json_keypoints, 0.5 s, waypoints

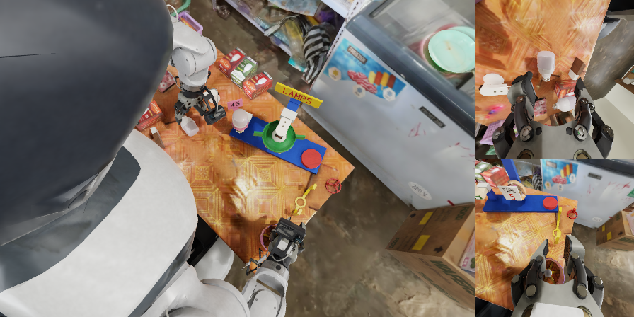R 268 -279 152, 88 22 -43, 28 -96 8, 31. L 283 210 123, -34 -2 -94, -94 1 34, 73. Camera 128 -177 925, 20 19 -96, 71 -71 1
{"right": {"points": [162.9, -306.2, 202.8, 260.9, -255.2, 149.6, 275.3, -303.5, 153.8]}, "left": {"points": [323.6, 213.0, 236.0, 239.4, 210.8, 138.8, 326.7, 209.4, 107.4]}}

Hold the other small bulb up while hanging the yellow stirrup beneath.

{"right": {"points": [159.5, -307.5, 193.6, 257.1, -261.0, 135.6, 268.3, -310.3, 136.9]}, "left": {"points": [322.5, 212.4, 213.4, 243.6, 218.5, 111.7, 333.4, 209.4, 85.0]}}
